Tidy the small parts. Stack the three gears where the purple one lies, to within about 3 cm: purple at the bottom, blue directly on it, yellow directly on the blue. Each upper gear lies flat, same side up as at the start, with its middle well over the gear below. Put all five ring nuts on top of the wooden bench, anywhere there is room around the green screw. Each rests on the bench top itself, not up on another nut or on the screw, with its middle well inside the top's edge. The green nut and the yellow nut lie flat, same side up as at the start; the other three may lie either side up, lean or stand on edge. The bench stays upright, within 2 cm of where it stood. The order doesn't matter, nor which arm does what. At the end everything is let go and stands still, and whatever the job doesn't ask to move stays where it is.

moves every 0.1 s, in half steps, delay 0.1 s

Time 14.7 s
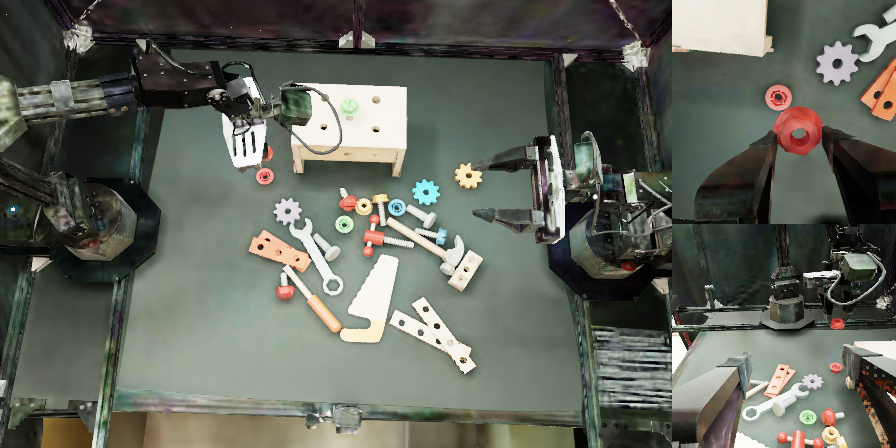C571 R544687327400498500500498600060 L472720366522597502515498401030

L574472623502470498490
L580486625502472496490
L573504605502480496490
L568516588502486496490
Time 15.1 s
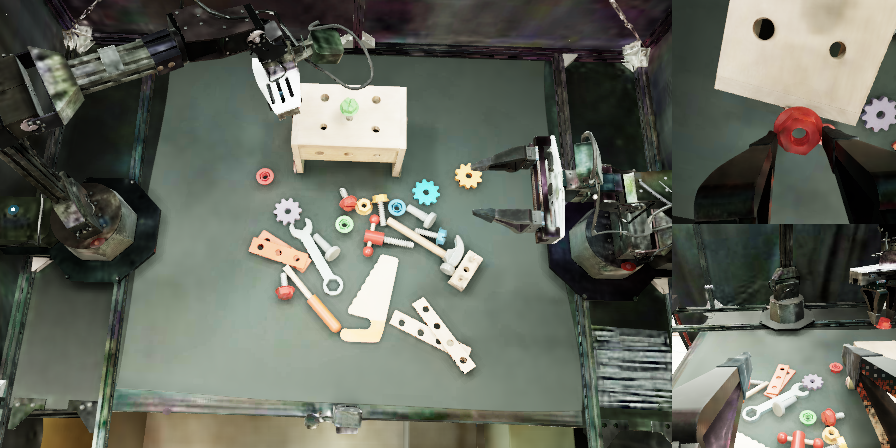C571 R544687327400498500500498600060 L483719384522598505529498404030

L543532551502492496490
L524544524502496496490
L511538509
L504534502
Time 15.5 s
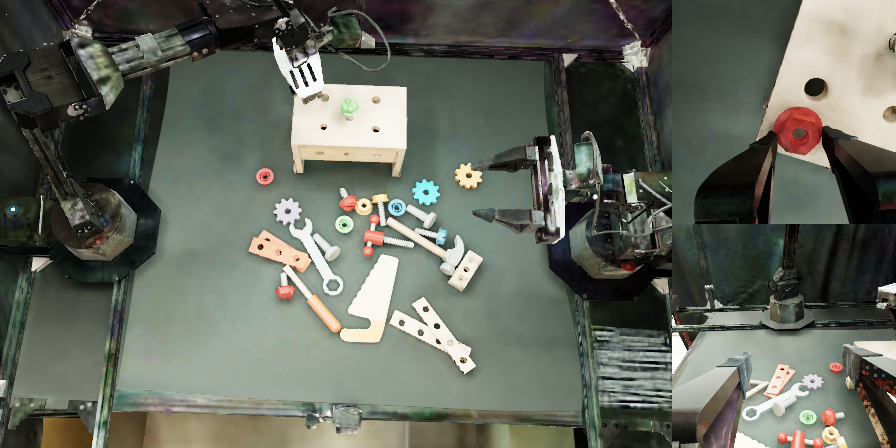C571 R544687327400498500500498600060 L490727393522597506533498406030

L502516500
L500508500
L498510498
L498508498
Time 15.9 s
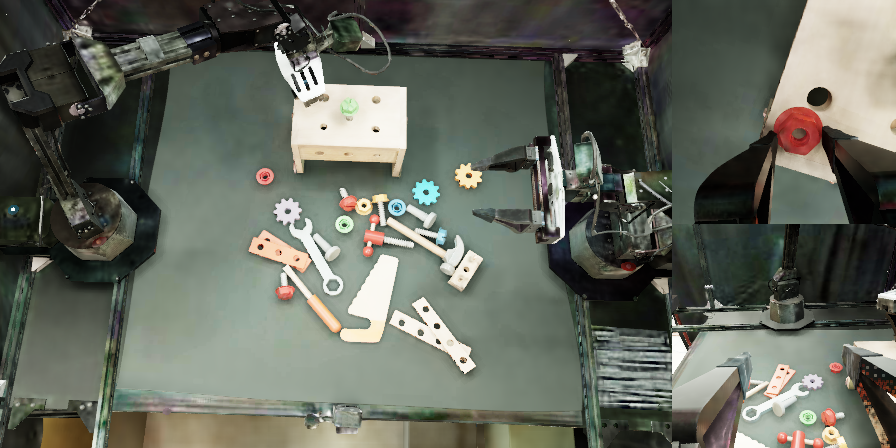C571 R544687327400498500500498600060 L491728394524597507534498406030

L498508498
L498508498
L496508498
L496510498
L498510496
L496508498
L496508498500500502521
L498508496500500502521
L498508498500498502516
L500502496
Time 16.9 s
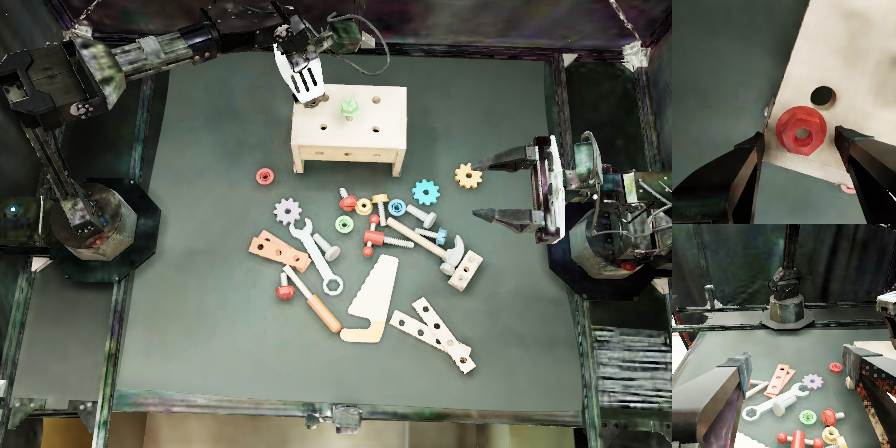C571 R544687327400498500500498600060 L490729394523597507534499406048

L502500494
L502502494
L502502494
L504464496500500498500
L504430498502500498500
L480418477503506492500
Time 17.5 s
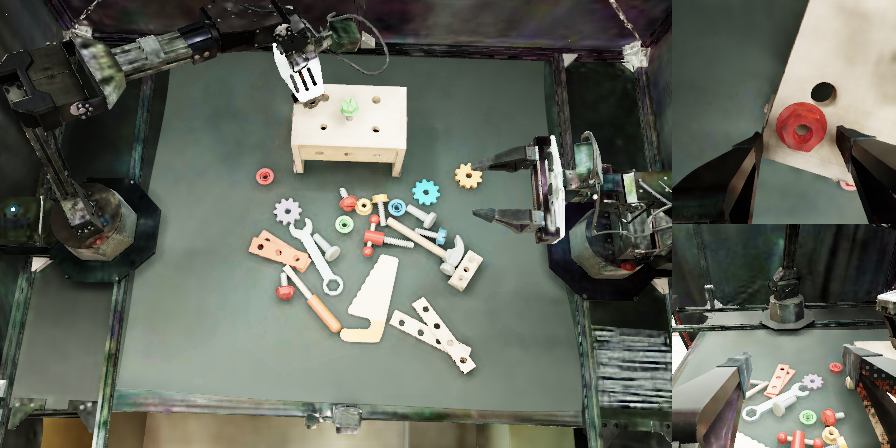C571 R544687327400498500500498600060 L489728394522597506534498406048

L459418457505510486500
L428460435507516482500
L411506424507518480500
L411544422505520478500
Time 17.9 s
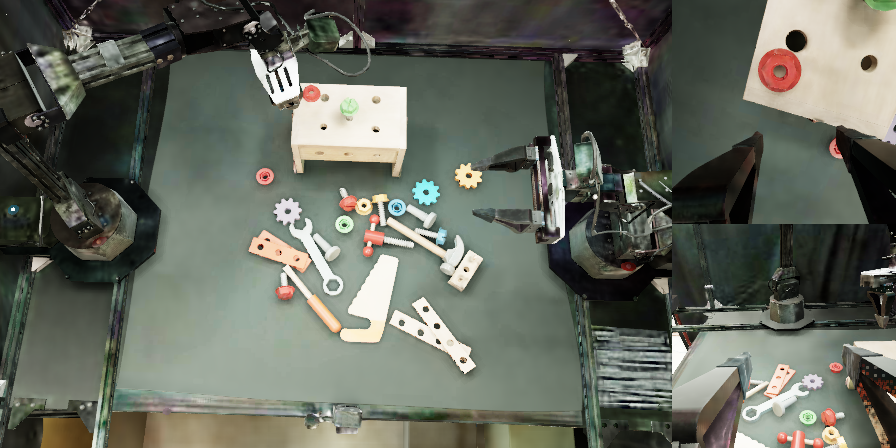C571 R544687327400498500500498600060 L480720386528596507528498404048

L419566421505522478500
L441586424503524482500
L457600427501524484500
L476596433499520490500
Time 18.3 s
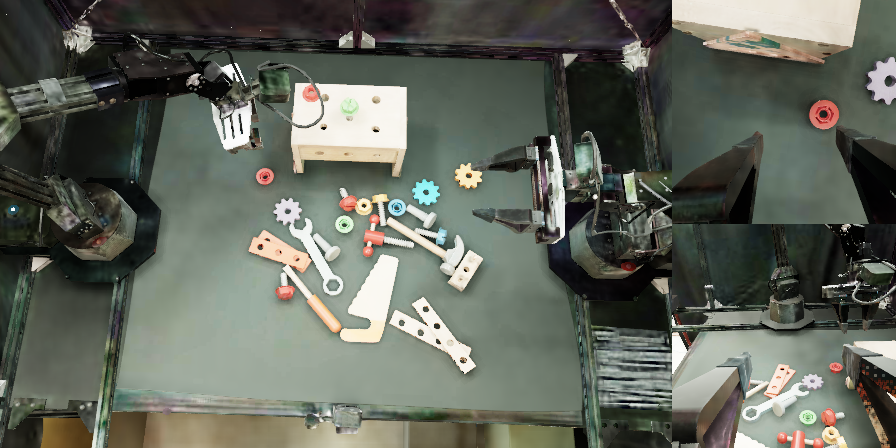C571 R544687327400498500500498600060 L466736372540592503512498401048

L486588443500516494500
L497566462500510496500
L503550480
L503528492
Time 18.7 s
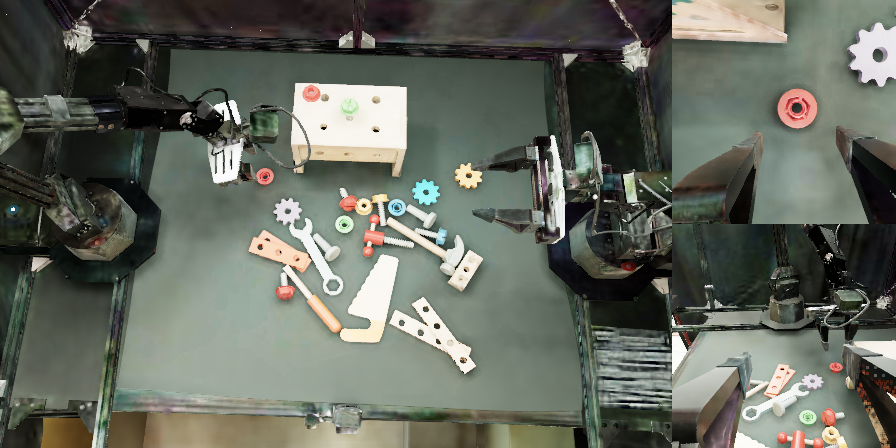C571 R544687327400498500500498600060 L464749365543590500505498400048

L502512494
L502504494
L501502492
L500502494
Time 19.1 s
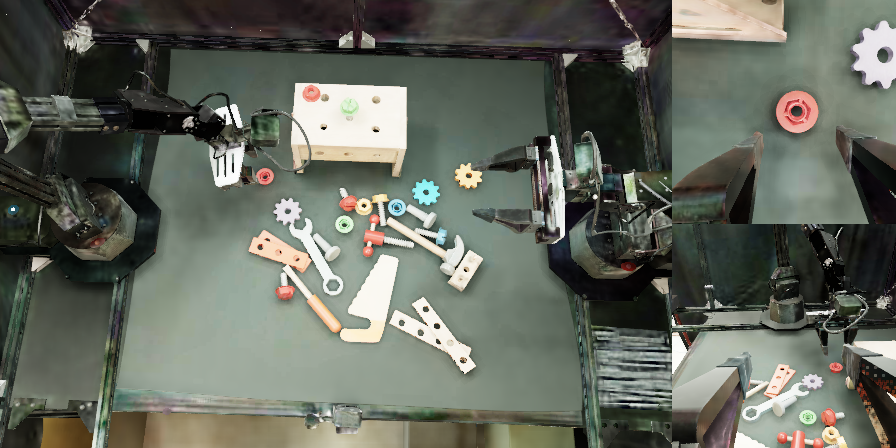C571 R544687327400498500500498600060 L464750365543590500505498400048

L502502494
L502502494
L500502494
L502502494
L502502494
L500502494
L500502494
L501502492
L502502494
L500502494
L499504492
L501502492
L502502494
L502502494
L502502494
L502502494
L502502494
L502502494
L502502494
L500502496
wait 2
L508510497500504500500
L514520499502506500500
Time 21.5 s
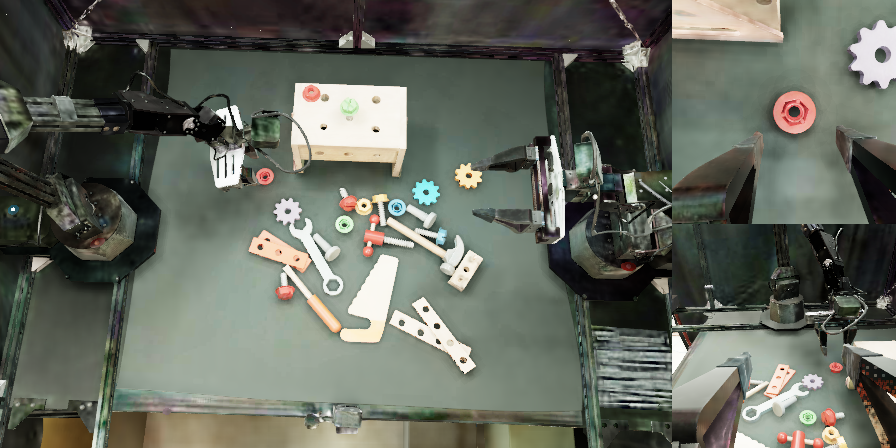C571 R544687327400498500500498600060 L465750365543590500504498400048

L514528499502506498500
L514530499502506498500
L508528499
L506526498
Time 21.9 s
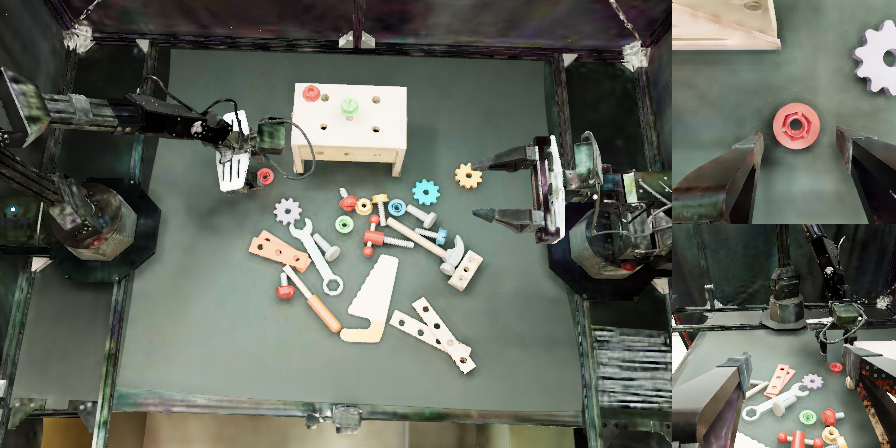C571 R544687327400498500500498600060 L467756365543590499500499400048

L504518496
L502512498
L500510496
L500508498
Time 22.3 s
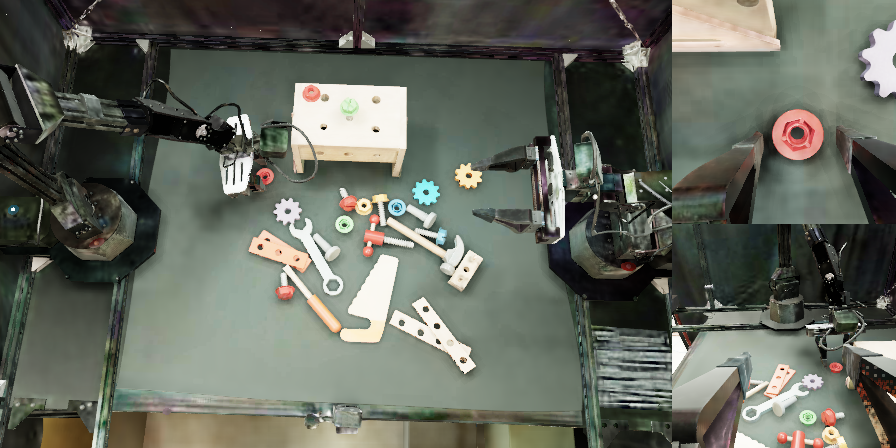C571 R544687327400498500500498600060 L467758365544590499500499400048

L500510496
L500510496
L498506498500500500460
L500502496500502500460
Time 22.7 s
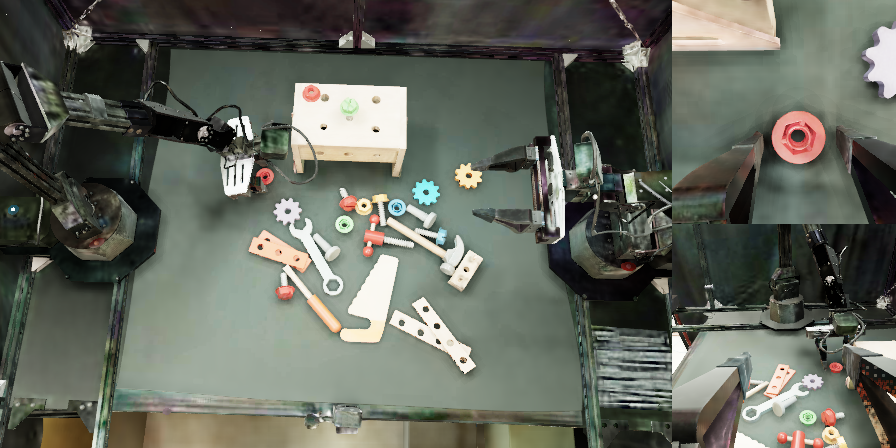C571 R544687327400498500500498600060 L468760365544590499501499400035

L498502496500502500466
L498502498498500500468
L500500500500500500468
L498500498500500500468
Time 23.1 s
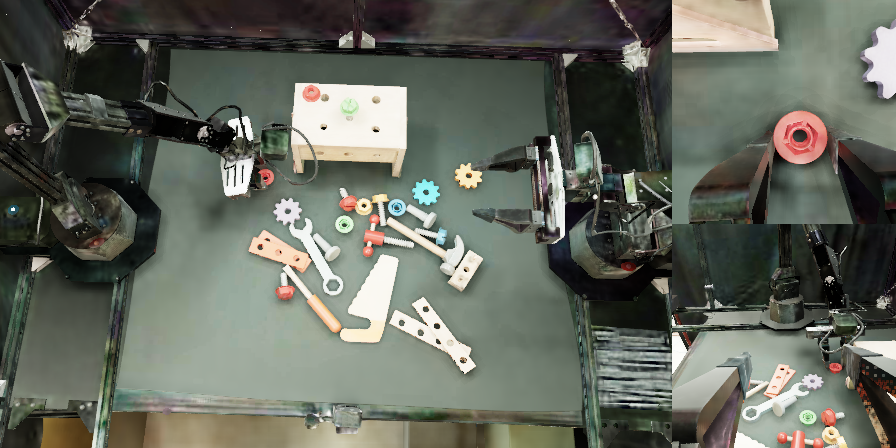C571 R544687327400498500500498600060 L468760364544590499500499400033

L496470500
L492442503
L499398514500504500490
L510370533500508498490
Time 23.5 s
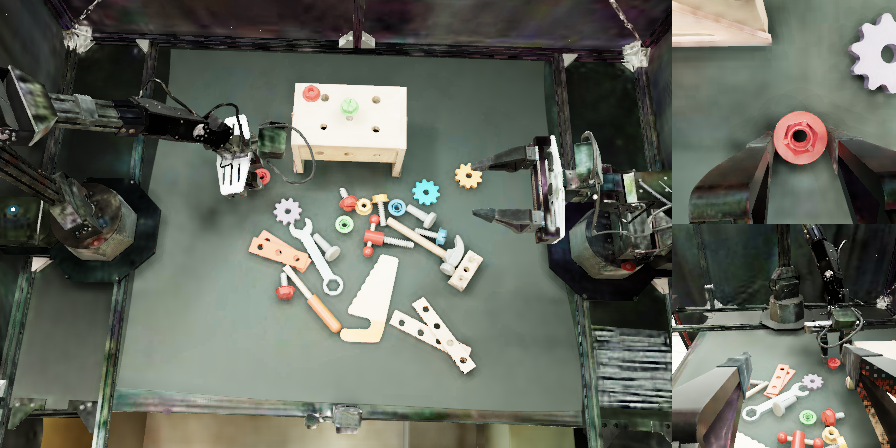C571 R544687327400498500500498600060 L466755363542591497499497400033

L513358545502512498490
L515354551502514496490
L529358550502518496490
L545358551502518496490
